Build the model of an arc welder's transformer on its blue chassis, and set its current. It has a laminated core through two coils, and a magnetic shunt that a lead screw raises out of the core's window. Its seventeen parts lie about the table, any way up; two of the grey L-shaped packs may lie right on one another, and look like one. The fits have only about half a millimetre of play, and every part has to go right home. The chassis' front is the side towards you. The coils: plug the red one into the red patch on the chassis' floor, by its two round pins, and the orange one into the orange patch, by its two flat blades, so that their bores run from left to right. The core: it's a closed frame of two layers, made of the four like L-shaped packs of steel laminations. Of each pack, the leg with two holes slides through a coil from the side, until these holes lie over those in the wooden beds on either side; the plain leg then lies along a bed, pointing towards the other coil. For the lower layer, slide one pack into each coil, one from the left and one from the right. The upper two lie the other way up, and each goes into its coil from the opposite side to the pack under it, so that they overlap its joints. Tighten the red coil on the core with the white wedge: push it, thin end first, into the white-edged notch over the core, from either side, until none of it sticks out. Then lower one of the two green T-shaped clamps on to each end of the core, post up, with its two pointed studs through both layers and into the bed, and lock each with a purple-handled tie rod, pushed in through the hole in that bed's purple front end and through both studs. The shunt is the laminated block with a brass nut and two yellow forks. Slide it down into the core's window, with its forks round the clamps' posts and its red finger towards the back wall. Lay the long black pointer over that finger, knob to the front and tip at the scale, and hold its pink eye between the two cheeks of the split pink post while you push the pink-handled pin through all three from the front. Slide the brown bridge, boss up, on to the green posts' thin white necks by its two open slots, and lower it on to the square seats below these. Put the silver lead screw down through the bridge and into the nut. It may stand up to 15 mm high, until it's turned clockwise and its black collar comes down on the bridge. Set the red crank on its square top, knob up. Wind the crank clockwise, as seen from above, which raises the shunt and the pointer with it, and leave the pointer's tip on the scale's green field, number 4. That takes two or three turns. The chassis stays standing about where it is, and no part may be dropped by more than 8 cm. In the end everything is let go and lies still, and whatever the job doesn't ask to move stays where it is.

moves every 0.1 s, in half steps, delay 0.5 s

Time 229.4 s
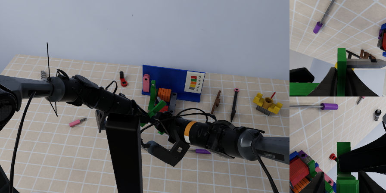C548 R510655366441553562433426499035 L505661373577563507471524593007

hold
hold
hold
R500500500500500500472
R500500500500500500472
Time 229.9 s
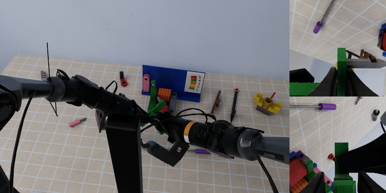C548 R509654366441552562434425499035 L505661373577563507471524593007

R500500500500500500486
R500500500500500500491
R500500500500500500491
R500500500500500500491
hold
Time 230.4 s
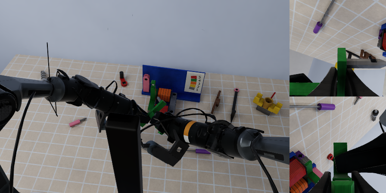C548 R509654366440551562434425498019 L505661373577563507471524593007

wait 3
L500500500500500500514
L500500500500500500514
L500500500500500500510
hold
L482488499
L463474498
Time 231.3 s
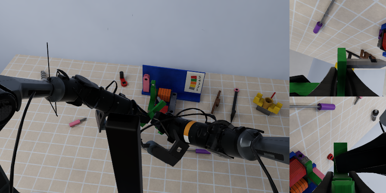C548 R509654366440552562434425498016 L505661373577563507471524593008

L455468495
L451472497
L465486497
L479498497
L490504500
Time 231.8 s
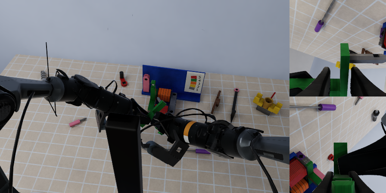C548 R509655366440552561434425499016 L505659373578562507472524593019

L492506501
L492506501
L492506501
L494504501
L496502501
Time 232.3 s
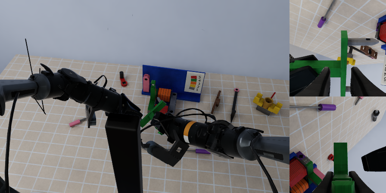C548 R509655366440552561434425499016 L499654372578562507473524593019

hold
hold
hold
R501472522497510507490 L480482501507504503500
R505448544494522511490 L458462500515508504500
R515428583480550525490 L430460505539522518500
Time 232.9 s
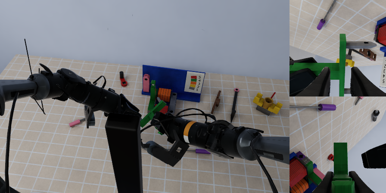C548 R509655366440552561434425499016 L498655372577563507472524593019

R529426611467572537490 L412468509563534531500
R542440617457588549490 L407482514579546543500
R550460614450594554490 L406490518584552550500
R554482599448594558490 L406498520583554556500
R552490589451594562490 L406500522582554560500
R550500577455594563490 L407500524580554563500
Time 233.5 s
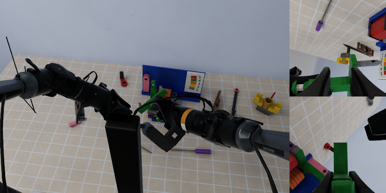C548 R509645375446549568442420511016 L490650373574566510477512597019

R549504569457594563490 L407496528579554565500
R547514558459594563490 L407492530575556569500
R544520550461594565490 L410488532574558572500
R538530537462594567490 L412482532568558575500
R537536531463596564490 L414478531566558577500
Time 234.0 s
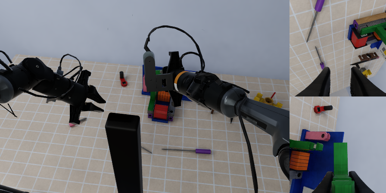C548 R516635396473556578500418558016 L471648375556579526519457589019

R532546521463596564490 L417476529563556579500
R526554514465598562490 L421474528559556582500
R521566507466594558490 L431472525552552579500
R518576501468592553490 L441472523546546574500
R516582496473572538490 L457480521535536559500
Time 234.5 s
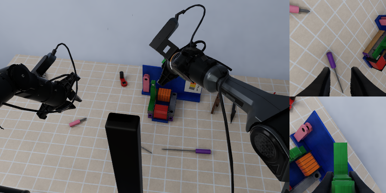C548 R522636408495568573569450552016 L452647378533582547571446545019

R515584492480552527490 L466486517529530546500
R513574492488530512490 L480490515520518527500
R512566496493516505490 L492488513514510514500
R508546499496506501490 L500488512509504505500
R508528501 L500488512509502503500
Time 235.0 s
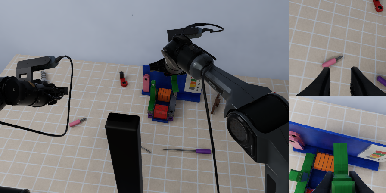C548 R525647411506582556600493500016 L438644381513575565599484499019

R510514502 L500488512509502503500
R512510502 L502488512509502503500
R512510502 L502490510
R510510500 L501494506
R506508501 L502496502
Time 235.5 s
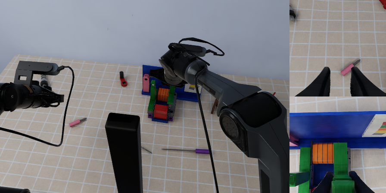C548 R525659409507587550598502483016 L434644382509571569599499488019

R504504499
hold
hold
hold
hold
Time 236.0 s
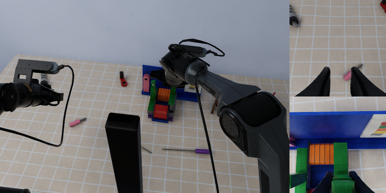C548 R526660409508587549599501483016 L434643383508569572599501488019

R502504498
R504510497
R504514499502500500490
R502514502
R500506502
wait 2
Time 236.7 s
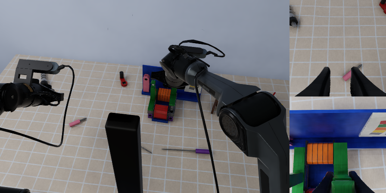C548 R527661409508587549598500483016 L434643383508569572599501488019

hold
hold
R500508498
R501516496
R501524496
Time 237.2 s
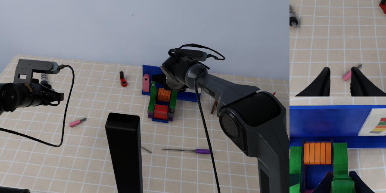C548 R527663409509586550598500483016 L434643383508569572599501488019

R501526496
R500528498
R500530498
R500532498
R500532500
R498532498
R498532498
